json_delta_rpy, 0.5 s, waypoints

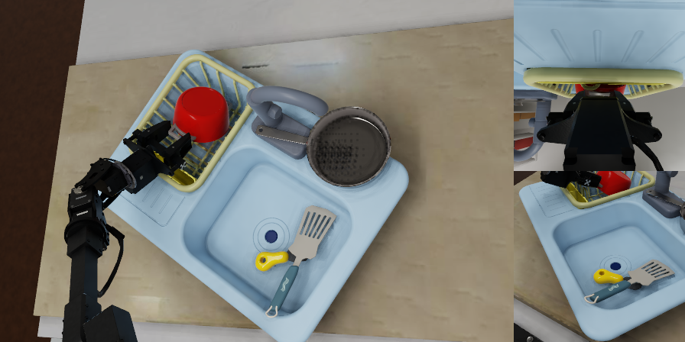R 382 124 102, 73 -44 -53, 51 86 -1, 38. Camera 150 -249 799, 24 32 -92, 8 -95 -31

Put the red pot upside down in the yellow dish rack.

{"arm": {"position": {"x": -0.7, "y": -1.7, "z": -3.7}, "rotation": {"roll": 4.9, "pitch": 6.8, "yaw": -0.5}, "grip": 0.63}}
